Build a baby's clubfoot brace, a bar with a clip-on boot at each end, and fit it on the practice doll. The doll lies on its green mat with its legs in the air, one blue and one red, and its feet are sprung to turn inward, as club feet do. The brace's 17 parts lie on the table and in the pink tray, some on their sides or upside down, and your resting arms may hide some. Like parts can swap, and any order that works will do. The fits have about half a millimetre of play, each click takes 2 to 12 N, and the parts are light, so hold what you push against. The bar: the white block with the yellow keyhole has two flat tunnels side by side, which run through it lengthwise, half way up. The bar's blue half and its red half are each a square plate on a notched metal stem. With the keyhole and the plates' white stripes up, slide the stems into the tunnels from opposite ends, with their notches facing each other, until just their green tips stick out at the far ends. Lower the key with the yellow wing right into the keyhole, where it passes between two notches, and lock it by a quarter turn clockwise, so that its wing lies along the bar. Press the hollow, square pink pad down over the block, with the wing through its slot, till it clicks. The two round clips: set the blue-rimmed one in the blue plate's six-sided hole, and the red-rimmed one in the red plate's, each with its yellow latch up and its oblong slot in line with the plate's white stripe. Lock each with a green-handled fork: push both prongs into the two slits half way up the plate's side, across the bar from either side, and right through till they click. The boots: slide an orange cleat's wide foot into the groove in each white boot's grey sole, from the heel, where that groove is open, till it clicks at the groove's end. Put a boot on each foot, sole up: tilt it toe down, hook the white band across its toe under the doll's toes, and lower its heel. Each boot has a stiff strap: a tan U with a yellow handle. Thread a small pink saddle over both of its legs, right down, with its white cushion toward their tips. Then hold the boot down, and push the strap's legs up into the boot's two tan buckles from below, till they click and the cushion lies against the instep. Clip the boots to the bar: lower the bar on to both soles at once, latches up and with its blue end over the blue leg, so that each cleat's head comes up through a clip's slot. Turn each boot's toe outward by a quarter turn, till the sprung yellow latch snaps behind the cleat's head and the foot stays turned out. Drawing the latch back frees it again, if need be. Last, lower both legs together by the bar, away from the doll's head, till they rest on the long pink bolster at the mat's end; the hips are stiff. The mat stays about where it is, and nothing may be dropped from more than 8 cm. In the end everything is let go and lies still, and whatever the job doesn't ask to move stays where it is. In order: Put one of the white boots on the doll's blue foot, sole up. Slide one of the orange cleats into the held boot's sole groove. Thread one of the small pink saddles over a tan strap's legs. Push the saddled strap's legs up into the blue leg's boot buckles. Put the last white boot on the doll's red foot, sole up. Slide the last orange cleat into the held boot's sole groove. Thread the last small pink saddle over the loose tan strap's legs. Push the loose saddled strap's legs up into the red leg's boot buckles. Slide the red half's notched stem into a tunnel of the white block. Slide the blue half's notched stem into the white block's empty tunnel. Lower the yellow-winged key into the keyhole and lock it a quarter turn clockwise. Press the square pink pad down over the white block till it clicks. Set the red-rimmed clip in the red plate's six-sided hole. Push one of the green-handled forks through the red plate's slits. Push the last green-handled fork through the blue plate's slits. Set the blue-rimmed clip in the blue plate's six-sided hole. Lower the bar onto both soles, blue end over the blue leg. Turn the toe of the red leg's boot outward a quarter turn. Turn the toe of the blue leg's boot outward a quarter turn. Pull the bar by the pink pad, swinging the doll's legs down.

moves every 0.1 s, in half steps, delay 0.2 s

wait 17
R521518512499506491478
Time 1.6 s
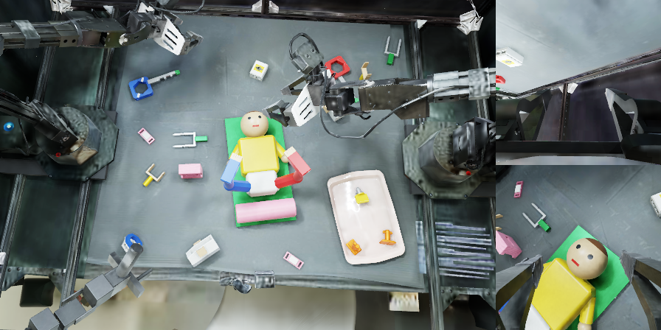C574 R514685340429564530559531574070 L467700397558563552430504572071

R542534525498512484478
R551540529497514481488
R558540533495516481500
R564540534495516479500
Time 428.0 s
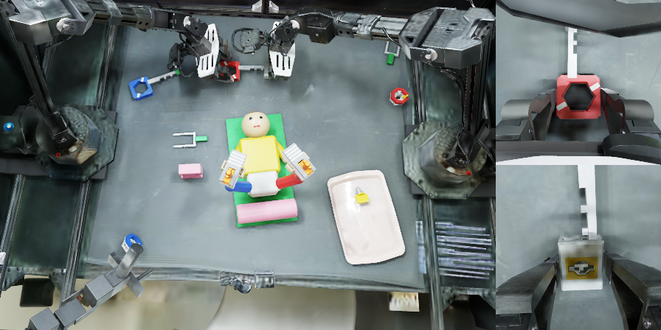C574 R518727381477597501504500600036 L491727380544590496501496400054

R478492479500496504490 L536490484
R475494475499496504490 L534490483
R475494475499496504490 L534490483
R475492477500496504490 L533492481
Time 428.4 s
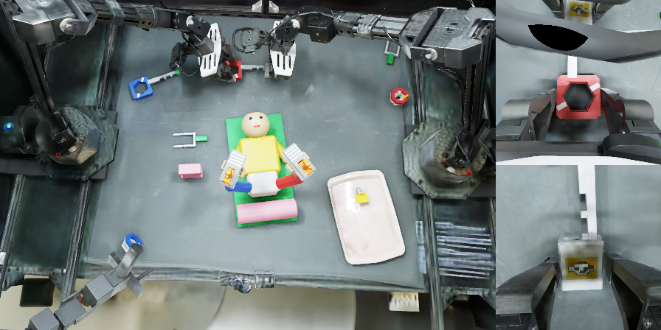C574 R518727382478597501504500600036 L492727381544590496500496400054

R473492475500494504490 L534490483
R475494475499496504490 L533490481
R475494475499496504490 L534490483502502494490
R475494475499496504490 L533490483
R475492477500496504490 L533490483502502494490
R475494477500494504490 L533490483
R473494475499496504490 L533490483
R473494475498496506490 L533490483500502494490
R473494475498496506490 L533490483
R473494475500496506490 L524490483
R473494475498496506490 L513490484
R474494473499496504490 L507490483
R473494475499496504490 L497490486
R475494475499496504490 L499490487
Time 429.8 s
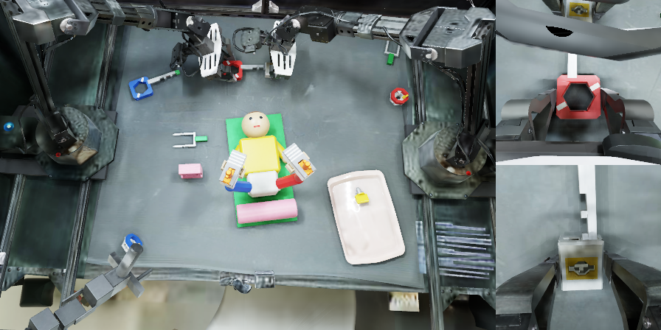C574 R518727382478597501503500600036 L492727381545589497501496400054

R476494478 L495488490
R481494484 L491490495
R482494486 L490490494
R487494490 L486490499
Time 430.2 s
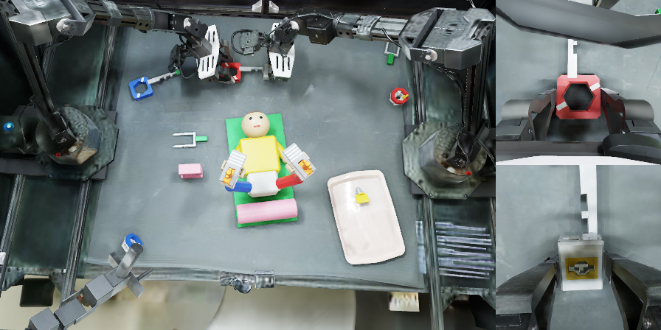C574 R517727380477597500502500600036 L491727379545589496500495400054

R490496494 L484490502
R493496497 L481492505
R496496500 L484492507
L488492508
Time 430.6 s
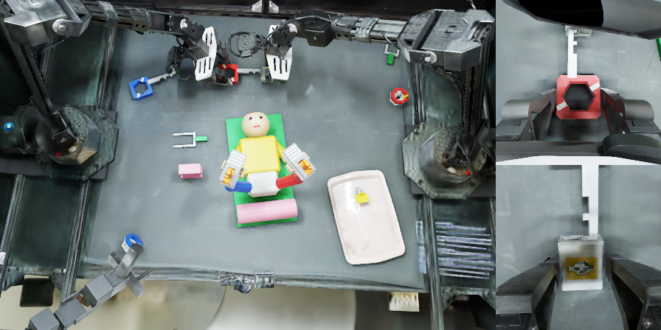C574 R515726378476597500501500600036 L490726378546589495499495400054

L490494509
R500498504 L491494512
L489494511
R500500504 L490496509
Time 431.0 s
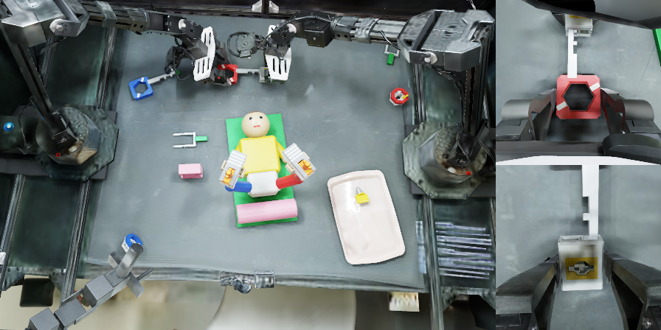C574 R514726378475597500501500600036 L489726377546589495498496400054

R501500503 L490496509
R501502503 L492496510
L490496509
L490496509
L491498507
L491496507
L491496507
R501502503 L493496508
L491498507
L491498507
R504504501 L491498507
L491498507
L491498507
R503504499 L491498507
L492500505
L496498505
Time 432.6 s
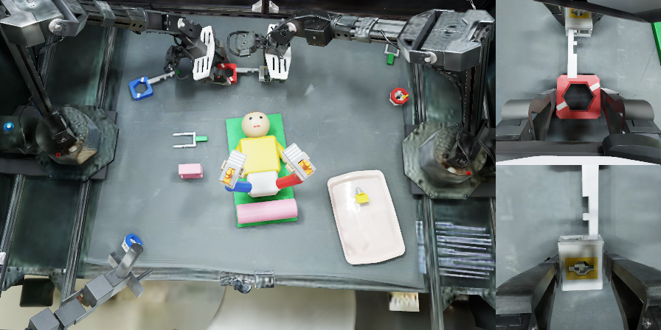C574 R514725378475597500502500600036 L489726378546588496499496400054

R504504500 L496500505
R504504500 L493502506
R504504500 L496498505
R503504497 L496500505
R503504497 L495500507
R504504500 L496498505
R504504500 L496500505
R505504498 L496500505
R503504497 L495500507
R504504500 L496500505
R504504500 L504500506
R504504500 L513498505
R503504497 L520500504
R503504497 L527502502
R502504494 L532502500
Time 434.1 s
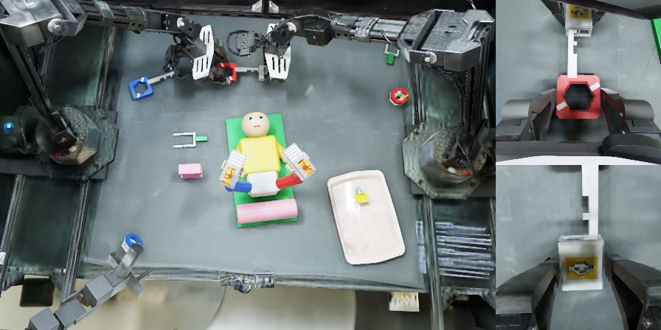C574 R514725379475597501502500600035 L489725378546589496499496400054

R497502490 L534500496
R494502487 L532498495
R491502484 L533498492
R491500484 L537500489
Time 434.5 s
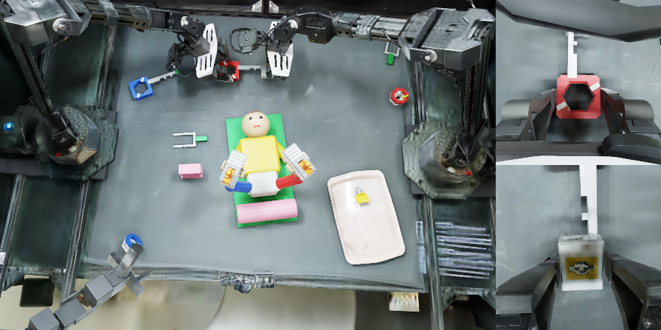C574 R516726380476597501503500600035 L490726380546589497500496400054

R491500484 L540498490
R489498485 L536494490
R488496487 L531494491
R488496487 L529494492
